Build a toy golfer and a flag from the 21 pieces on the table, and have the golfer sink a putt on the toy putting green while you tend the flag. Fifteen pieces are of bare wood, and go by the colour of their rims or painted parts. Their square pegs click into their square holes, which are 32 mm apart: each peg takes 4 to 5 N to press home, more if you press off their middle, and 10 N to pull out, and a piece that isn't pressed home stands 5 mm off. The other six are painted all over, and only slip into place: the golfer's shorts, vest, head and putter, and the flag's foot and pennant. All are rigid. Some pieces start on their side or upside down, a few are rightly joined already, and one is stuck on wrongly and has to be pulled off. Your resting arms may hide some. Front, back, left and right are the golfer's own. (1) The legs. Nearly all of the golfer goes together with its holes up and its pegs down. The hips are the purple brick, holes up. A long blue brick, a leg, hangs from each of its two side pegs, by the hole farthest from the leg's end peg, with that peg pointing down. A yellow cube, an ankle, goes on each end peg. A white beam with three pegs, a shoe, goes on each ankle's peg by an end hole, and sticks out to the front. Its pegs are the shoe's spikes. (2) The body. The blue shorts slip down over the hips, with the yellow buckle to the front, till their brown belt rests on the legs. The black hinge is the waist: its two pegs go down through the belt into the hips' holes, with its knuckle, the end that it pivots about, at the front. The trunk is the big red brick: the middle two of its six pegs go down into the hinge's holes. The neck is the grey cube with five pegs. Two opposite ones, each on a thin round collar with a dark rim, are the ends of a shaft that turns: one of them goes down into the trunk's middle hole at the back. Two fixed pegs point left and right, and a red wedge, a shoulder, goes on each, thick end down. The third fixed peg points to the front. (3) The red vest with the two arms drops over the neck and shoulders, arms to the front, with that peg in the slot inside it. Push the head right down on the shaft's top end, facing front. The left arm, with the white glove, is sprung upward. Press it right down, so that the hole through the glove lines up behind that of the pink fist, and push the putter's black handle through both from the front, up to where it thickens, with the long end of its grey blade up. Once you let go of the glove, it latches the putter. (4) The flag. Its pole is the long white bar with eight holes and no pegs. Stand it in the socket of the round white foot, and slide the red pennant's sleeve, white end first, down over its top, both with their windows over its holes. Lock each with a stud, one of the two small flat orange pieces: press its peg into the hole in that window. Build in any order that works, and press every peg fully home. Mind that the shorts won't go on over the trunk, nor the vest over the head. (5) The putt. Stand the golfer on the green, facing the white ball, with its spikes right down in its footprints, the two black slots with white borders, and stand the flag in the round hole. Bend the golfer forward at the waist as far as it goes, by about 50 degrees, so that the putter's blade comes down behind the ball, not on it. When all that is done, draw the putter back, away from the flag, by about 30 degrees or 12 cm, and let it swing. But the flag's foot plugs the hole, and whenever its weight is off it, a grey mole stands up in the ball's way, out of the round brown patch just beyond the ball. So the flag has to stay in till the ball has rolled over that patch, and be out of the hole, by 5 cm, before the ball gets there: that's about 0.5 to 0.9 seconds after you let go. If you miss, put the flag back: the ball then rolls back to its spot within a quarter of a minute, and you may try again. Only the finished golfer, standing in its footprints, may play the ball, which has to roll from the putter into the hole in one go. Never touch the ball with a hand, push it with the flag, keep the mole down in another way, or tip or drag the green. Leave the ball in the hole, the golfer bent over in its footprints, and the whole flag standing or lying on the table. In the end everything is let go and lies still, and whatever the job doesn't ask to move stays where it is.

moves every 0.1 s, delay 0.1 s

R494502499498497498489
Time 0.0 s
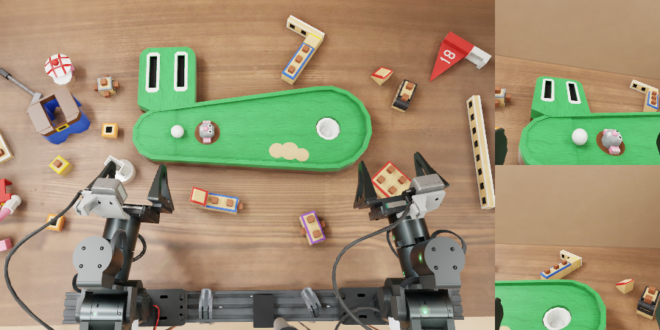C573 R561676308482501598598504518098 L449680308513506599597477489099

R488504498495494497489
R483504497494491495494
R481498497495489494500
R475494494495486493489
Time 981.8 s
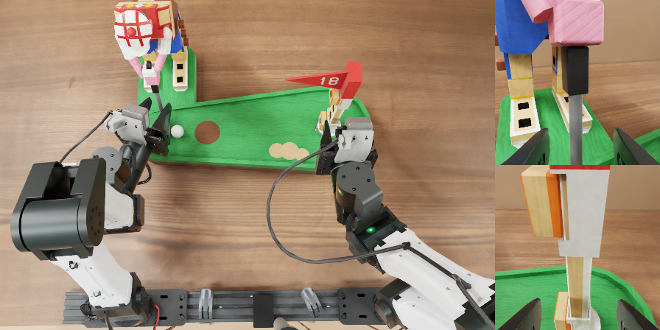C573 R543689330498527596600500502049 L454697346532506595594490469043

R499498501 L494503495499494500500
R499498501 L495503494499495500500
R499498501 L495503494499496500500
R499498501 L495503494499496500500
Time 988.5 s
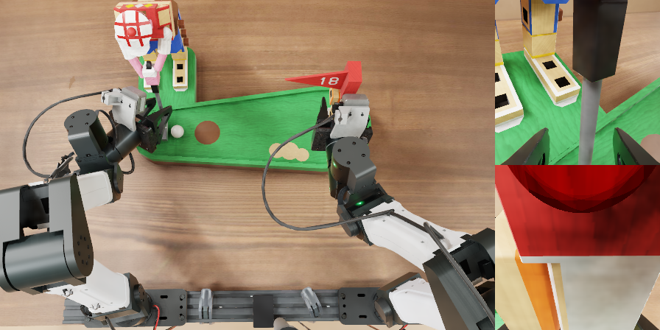C573 R542688342500523597600502499049 L454702348556532577583481447043

R503512496497500498500 L502487498501514502500
R503512496497500498500 L501488499500515502500
R502512496497500499500 L501486500502516502500
R502512496497499499500 L501486499503517502500
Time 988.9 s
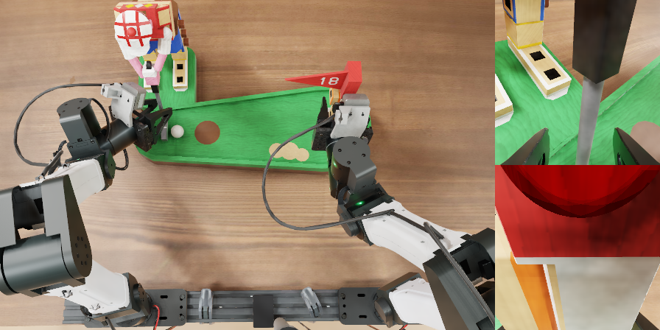C573 R542688342501523597600502499049 L455704347563538567577475442043

R502512496497499499500 L501486498503517502500
R502512496497500498500 L500488499505512502500
R502512496497500499500 L500489500508508501500
R502512496497500499500 L500492500507505500500
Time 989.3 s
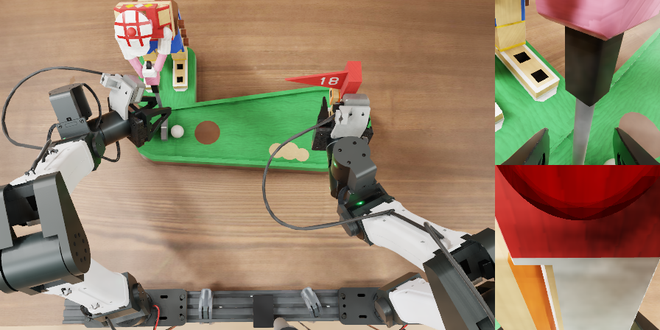C573 R543688342501523597600502499049 L455701347571541558570475433043

R502512496497499499500 L499494499504504499500
R502512496497499498500 L499495499504503499500
R502512496497499498500 L498495500503502499500
R502512496497500499500 L498495500503502498500
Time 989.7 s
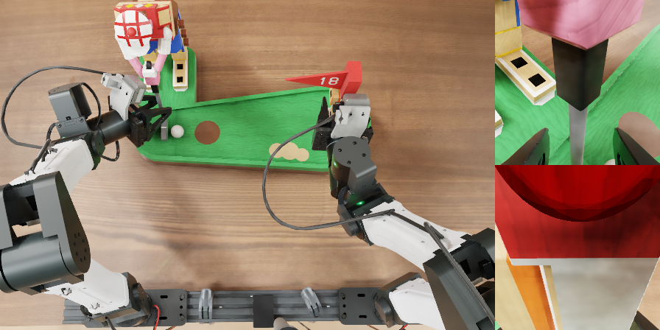C573 R543688342501523597600502499049 L456701346571541557569477431043

R502512496497500499500 L498495500503502498500
R502512496497500499500 L498495500503502498500
R502512496497500498500 L498495500503502499500
R502512496497499498500 L498495500503502499500
R502511496497499499500 L498495500503502499500
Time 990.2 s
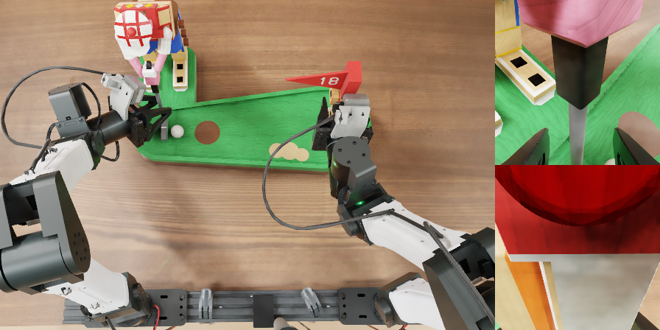C573 R543688342501524597600502499049 L456701346571541557568477431043

R502510496497499499500 L498495500503501498500
R502510496497500499500 L498495500503501498500
R502510495497500499500 L499495500502501498500
R502510495497500499500 L499496499
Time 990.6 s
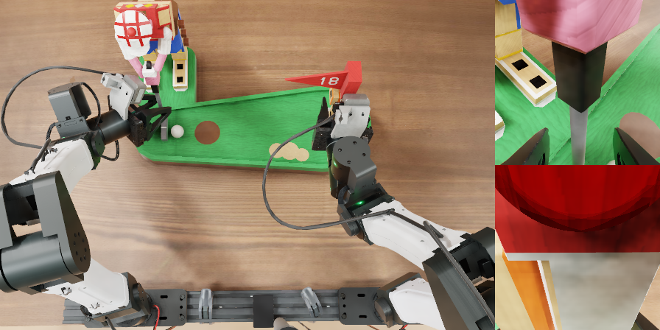C573 R543689342501524597600502499049 L456701347571540557568478431043

R502510496497500499500 L499496499
R501510496497499499500 L499496499
R501510496497499499500 L499496499
R502510495497500499500 L499496499
R502510495497500499500 L499496499
R502510496497500499500 L499497499
R502510496497500499500 L500498500
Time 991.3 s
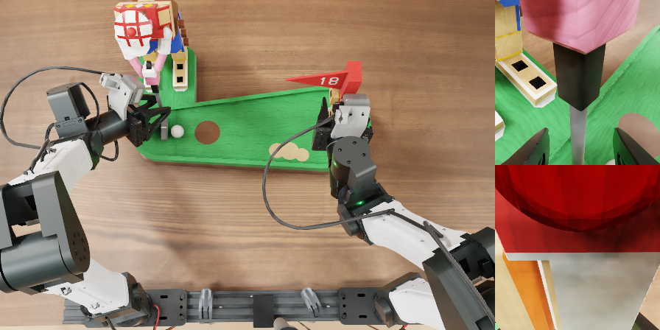C573 R543689342501524597600502499049 L455700346572539557568477430043

R502510495497500499500
R501510495497499499500
R501507497498500499460 L499498500501501500476
R501504498499500499460 L498497500502501500476
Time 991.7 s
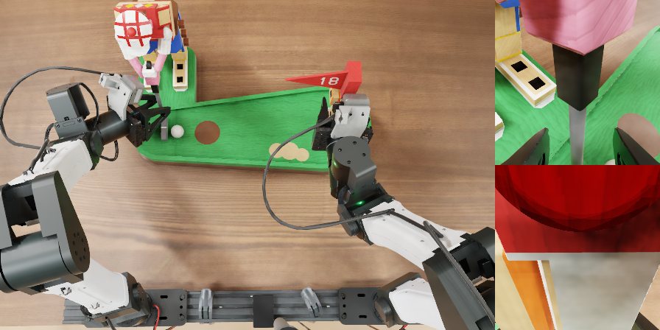C573 R543689342501524597600502499028 L455700346572539557567477430030

R501502499499500500479 L496496501502500501489
R500500500500500500488 L497496501
R500500500500500500488 L498497501
R500501500500500500488 L498497501
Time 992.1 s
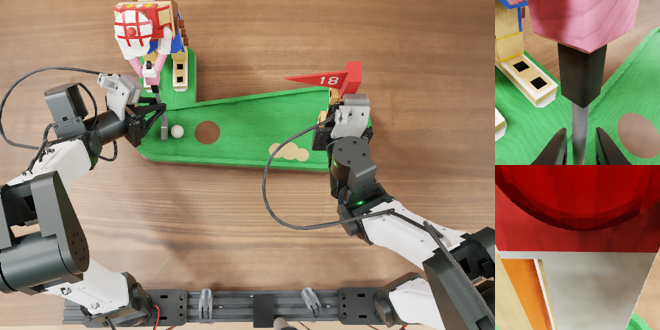C573 R543689342501524597600502499019 L455700346572538557568477430020

L498497501
R500501500 L499497501
R500501500 L499497501
R500501500 L499497501
R500501500 L499497501
L499497501
L499497501
L499497501
L499497501
L499498500
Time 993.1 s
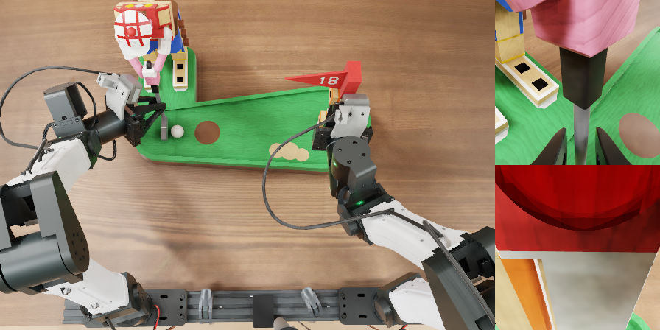C573 R543689342501524597600501499019 L454700347572539557568478430020

hold
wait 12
L500499500501500500495
L501499500501500500495
L501500500500500500495
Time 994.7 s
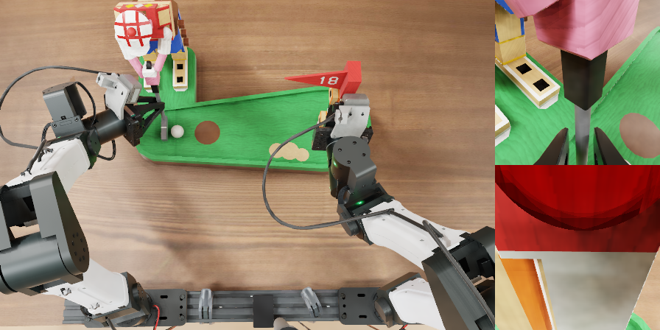C573 R543689342501524597600501499019 L454699347572538558568478430015

L501500500500500500495
L501500500500500500495
L500500500500500500495
hold
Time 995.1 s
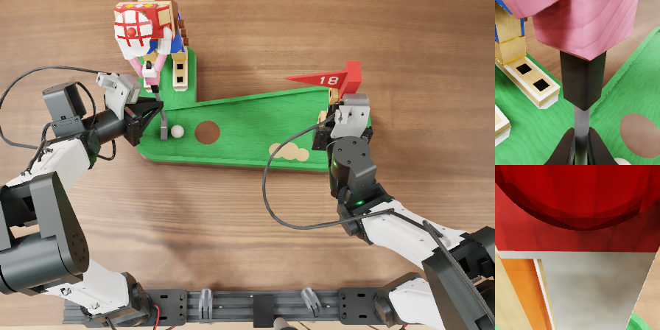C573 R543689342501524597600501499019 L454699347572538558568479430008

hold
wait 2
L494500500500503503500
L487501500499505506500
L479500503502508511500
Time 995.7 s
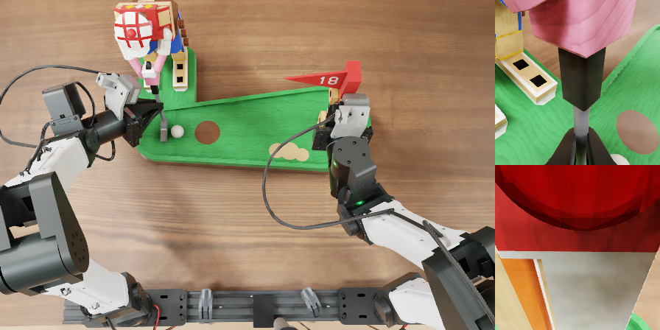C573 R543689342501524597600501499019 L454699346573541555567476430008

L476502505504509514500
L473503509507511515500
L472503510507512516500
L471501511507514516500
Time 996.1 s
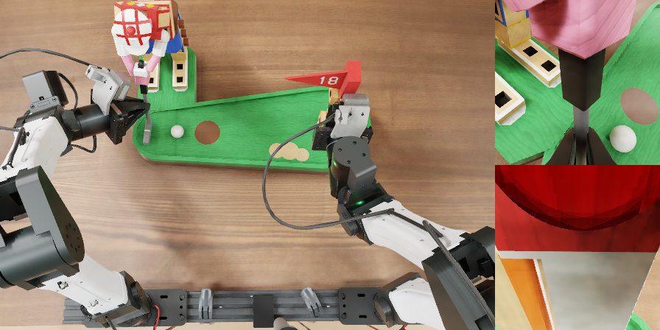C573 R543689342501524597600501499019 L446698345572551546562481424008

L470499512507515517500
L470498513508515517500
L473499513508514515500
L478501511506513513500
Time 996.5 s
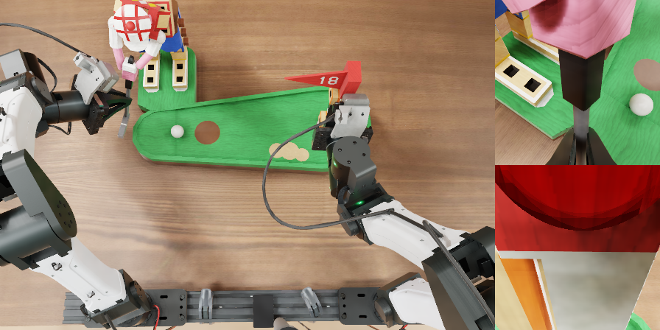C573 R543689342501524597600502499019 L436695347569562538554492416008

L487503509505509508500
L490503508504508506500
L493503506502507504500
L493502508502507504500
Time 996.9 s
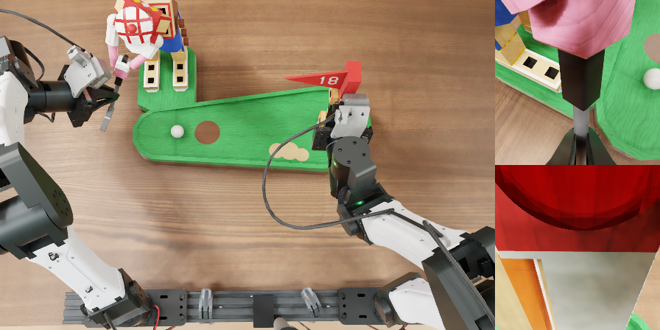C573 R543689342501524597600502499019 L432694349565568535547499412008

L493503507502506503500
L494503507502506503500
L494503507501506502500
L495503507501505501500
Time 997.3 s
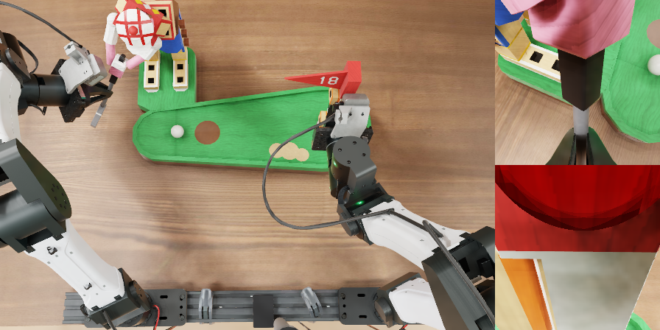C573 R543689342501524597600502499019 L429693349563571532543502410008

L498504507501504500500
L501505505
L503506504
L503506504500501497500
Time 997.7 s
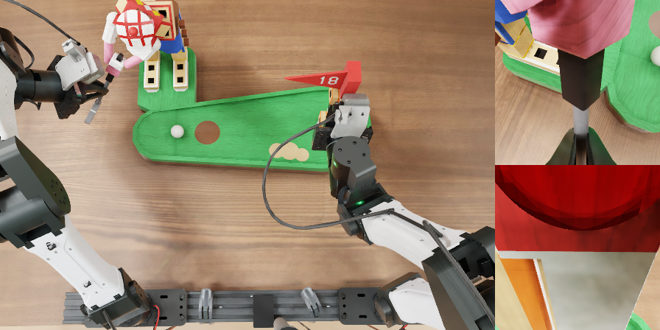C573 R543689342501524597600502499019 L427692350562572531541505409008

L504506504500501497500
L504506504500501497500
L504506503499501497500
L504506503499501497500
L504506504500501497500
L504506504500501497500
L504506504499501497500
L504506503499501497500
L504506504500501497500
L504506504500501497500
L504506504499501497500
L504506503499501497500
L504506504500501497500
L504506504500501497500
L504506503499501497500
L504506503499501497500
L504506504500501497500
L504506504500501497500
L504506503499501497500
L504506503499501497500
L504506504500501497500
L503505504500501497533
L503505503499501497533
L502505503499501497517
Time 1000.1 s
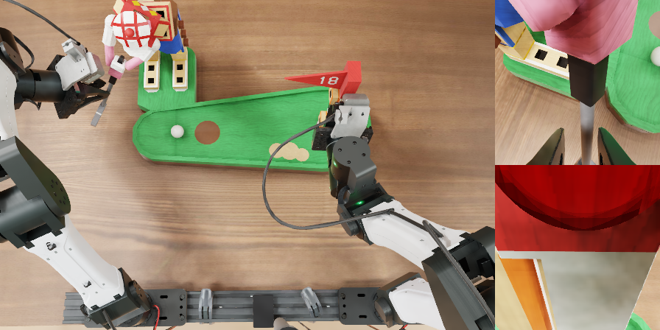C573 R543689342501524597600502499019 L428692351562572532540505409040

L502506502499501497500
R500498499 L501508501498500497500
R500496499 L500508501498500497500
R500481499 L500508501498500498500
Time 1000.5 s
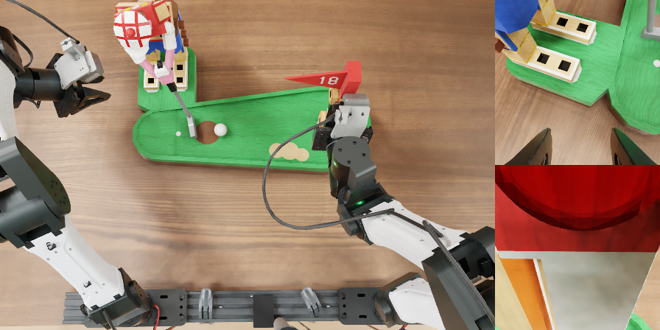C573 R543689342501524597600502499019 L428691351563571532540506408040

R500465498 L500508501498500498500
R499450500504500501490 L500508501498500498500
R499451502508501502490 L500508501498500498500
R499447503509501502490 L499507501
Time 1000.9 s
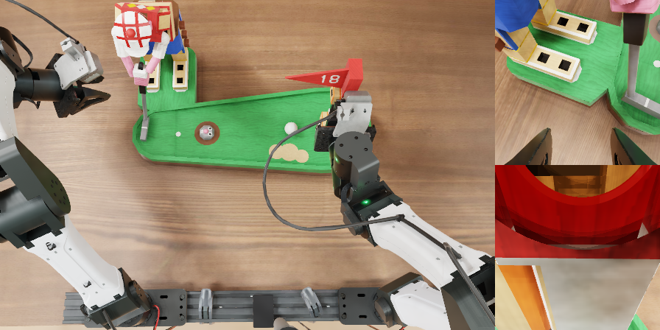C573 R543685340500529596600500500019 L428691351563571532540506409040

R499444506508501502490 L499507501
R499437507509501502490 L499507501
R498433508512501503490 L500508501
R498439506511501503490 L500508501498500498500
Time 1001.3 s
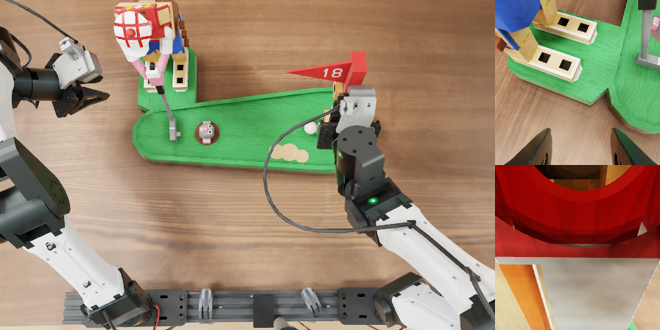C573 R543678340500530595600500500019 L427691351563571532540506409040

R498447505510501503490 L500508501498500498500
R499453504509501502490 L500508501498500498500
R500454504509501502490 L500508501498500498500
R500454504509501503490 L500508501498500498500
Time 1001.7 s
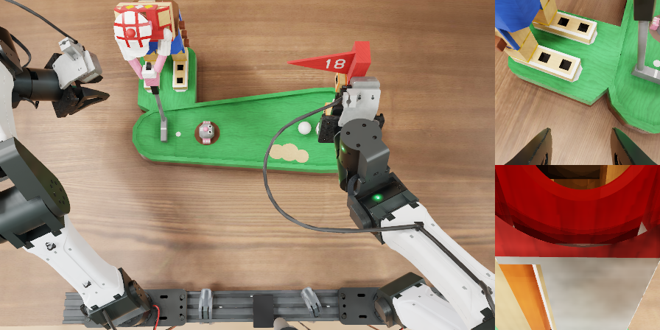C573 R543674340501531595600499500019 L427691351563571532540506409040

R499452504510501503490 L500507500
R499451503510501503490 L500504500
R500452503510501503490
R500455503510501503490
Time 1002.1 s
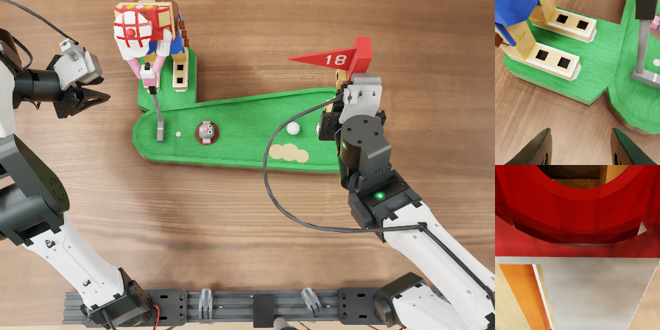C573 R543672341500530595600499500019 L427692351564571531540504408040

R500458503510501503490
R500461502509501502490
R500461502509501502490
R500461502509501502490
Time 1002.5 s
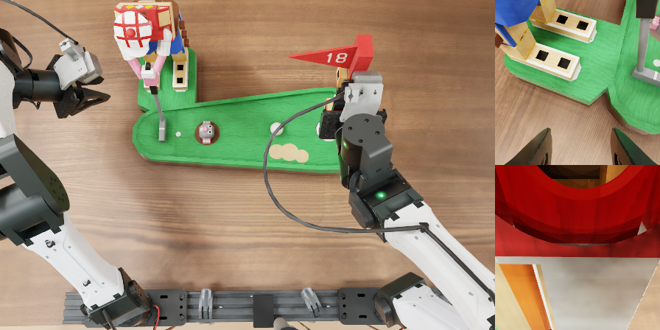C573 R543671341500530595600500500019 L427692351564571531540504408040

R501460502509501502490
R501460502509501502490
R500460502510501503490
R500460503510501503490
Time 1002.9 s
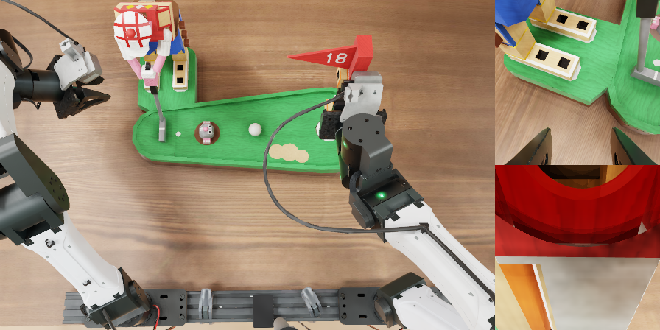C573 R543671341500530595600499500019 L427692351564571531540504408040

R500461503509501503490
R500461503509501503490
R499460503510501503490
R499461502510501502490
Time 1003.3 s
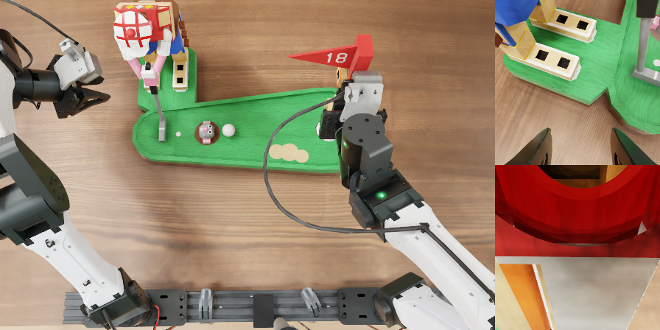C573 R543670341500530595600500500019 L427692351564571531540504408040

R500461502509501502490
R501462503509501503490
R501461503509502503490
R500461502509501503490
R500461502510501502490
R500462502509501502490
R500462502509501502490
R501462503509502503490
R501462503509502503490
R501462503509501503490
R501462503509501502490
R500462502509501502490
R499462502509501502490
R500474503509501503490 L505498489501495497500
R500486503508501503490 L510497477502490494500
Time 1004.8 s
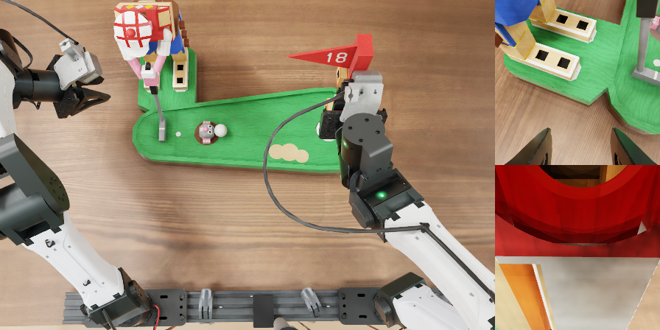C573 R543670341500529596600500500019 L427693351564570532540504409040

R501502503507501502490 L516497464501487491500
R501523500 L519490462501485490500
R501533500500500498490 L522491464502485488500
R501530500 L524497464500485486500
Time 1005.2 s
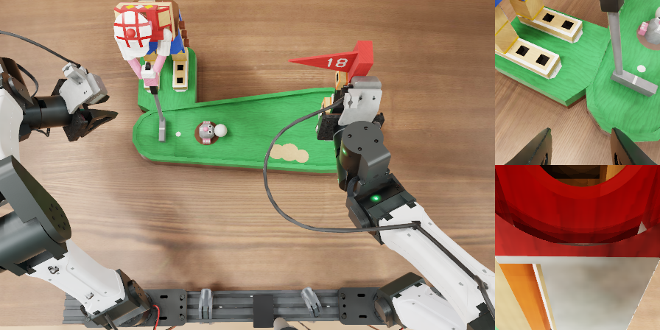C573 R543677341500526597600502500019 L432695340564564542552505414040

R500514501 L527501473498487484500
R500500501501500500490 L528502483498488484500
R500489502 L528501498498488482500
R499485503504500501490 L528501506496488479500
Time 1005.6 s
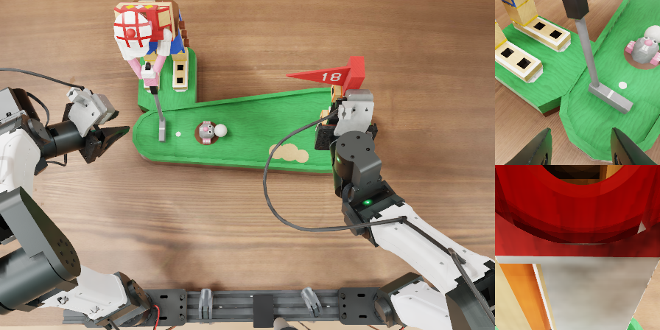C573 R543684341500528596600501500019 L437697336565554553562502422040

R499485503504500501490 L530500510493490477500
R500485503504500500490 L529500510491492477500
R500485503504500500490 L523501503490494482500
R500485503503500500490 L521506501489496485500
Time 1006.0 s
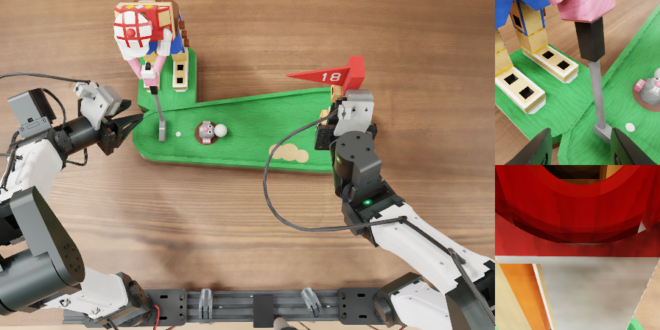C573 R543684341500528596600501500019 L444696342569542559567492427040

R500486503503500501490 L519508501491497489500
R500485503504500501490 L519509502493498491500
R499483503505500501490 L515509498493498493500
R499483503504500501490 L513509497493498494500
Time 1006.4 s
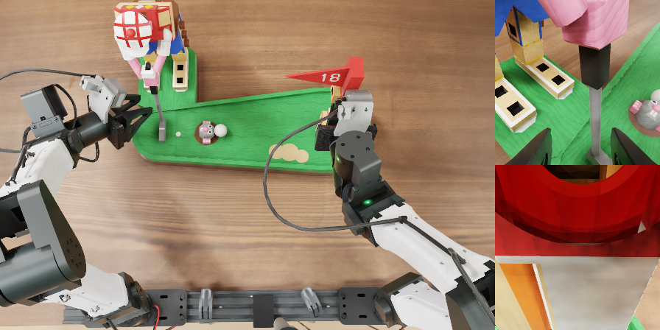C573 R543685340500529596600500500019 L448696345571539559568486428040

R500483503504501501490 L513509497494499496500
R500483503505501501490 L513510498495499497500
R500483503505501501490 L513511498496499498500
R500483503505501501490 L511511498495498498500
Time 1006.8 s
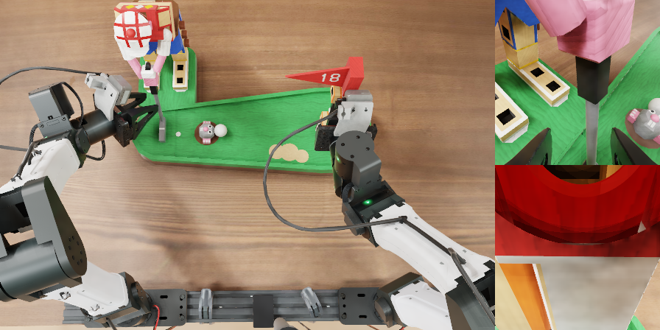C573 R543685340500529596600500500019 L451697346572537559567484428040

R500483503505501501490 L511512498495498498500
R500483503504501501490 L508511498495498499500
R500483503505501501490 L506511496495498499500
R500483503505501501490 L504510495495498500500
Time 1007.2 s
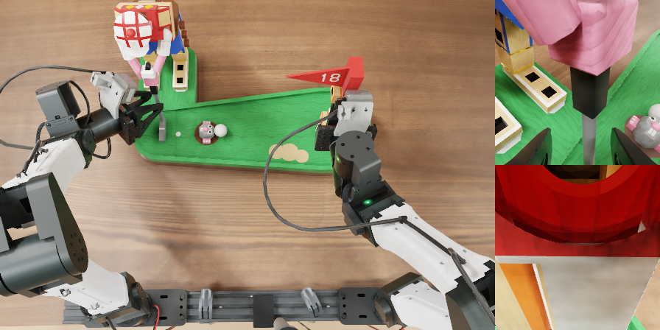C573 R543685340500529596600500500019 L452697347573536559567482428040

R500483503505501501490 L504509495496498500500
R500483503505501501490 L504509495496498500500
R500483503505501501490 L504508495496498500500
R500483503505500501490 L504508495497499500500
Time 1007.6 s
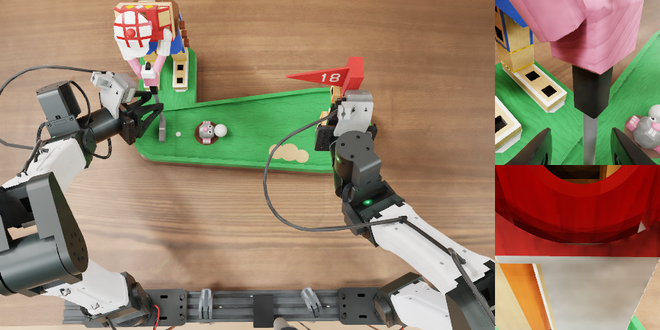C573 R543685340500529596600500500019 L452697347572536559567481428040

R500483503505501501490 L504508495497499500500
R500484503504500501490 L504508495497499500500
R500484503504501501490 L504508495497499500500
R500484503504501501490 L504508495497499500500
R500484503504501501490 L504508495497499500500
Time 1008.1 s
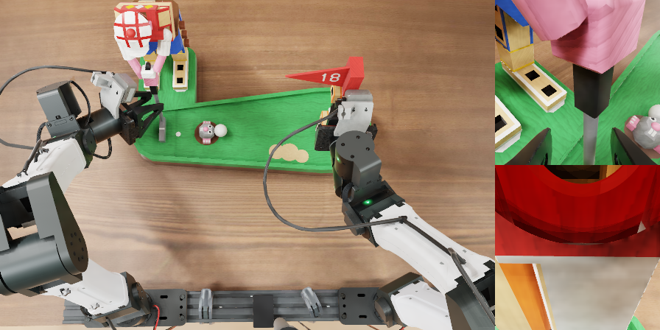C573 R543685340500529596600500500019 L453698347572536558567481429040

R500484503504501501490 L503506496497499501500
R500484503504500501490 L501504498
R500484503504500501490
R500484503504501501490
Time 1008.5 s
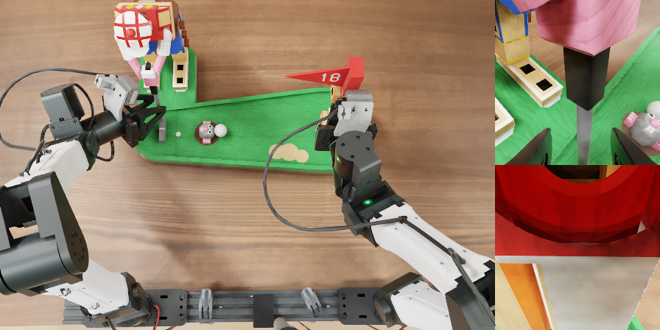C573 R543685340500529596600500500019 L453699346572538558568480429040

R500484503504500501490
R500484503504501501490
R500484503504501501490
R500484503504501501490
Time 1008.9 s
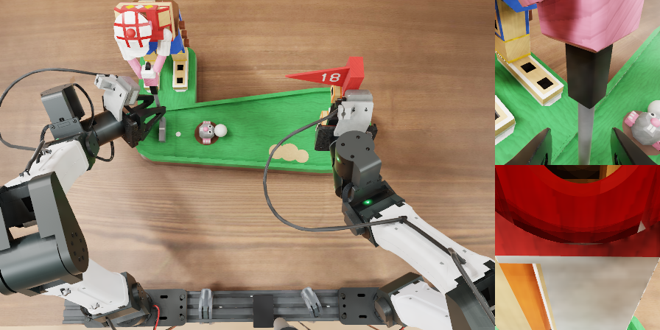C573 R543685340500529596600500500019 L453700346572539558568480430040

R500484503504500501490
R500484503504500501490
R500485503504501501490
R500486503504501501490
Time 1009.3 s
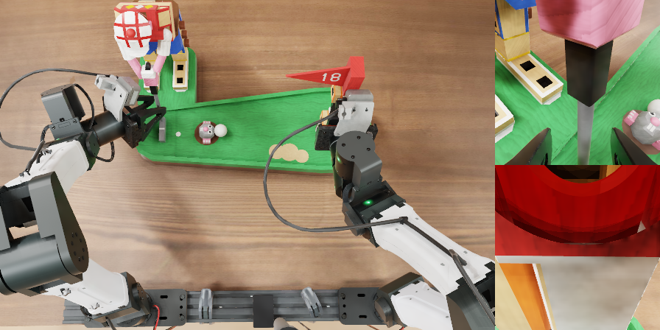C573 R543684340500528596600501500019 L453700346572539558568479430040

R500487503503501501490 L500498500
R500487503503501500490 L500498500
R499488505505501501490 L500498500
R499489507507501501490 L500498500
R499491506506501500490 L500498500
R500502503 L500498500
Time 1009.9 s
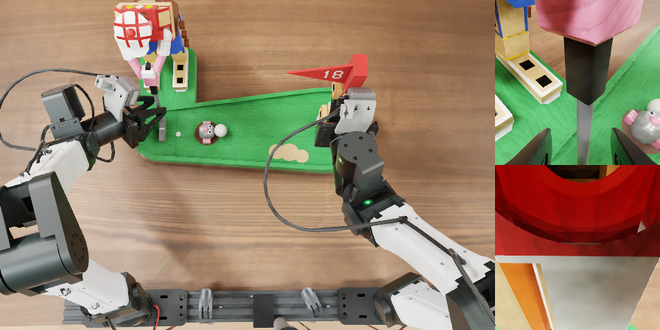C573 R542681342499522598600503500019 L453700346572539558568479430040

R501507502 L500498500
R501508501 L500498500
R501508501 L500497500
R501512499 L500497500
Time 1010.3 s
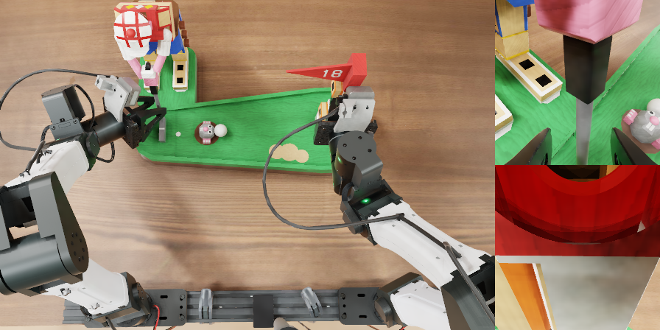C573 R542681342499521598600503500019 L453700346572539558568479430040

R502514499 L500497501
R502514499 L500497500
R502515499 L500497501
R502515499 L500497501
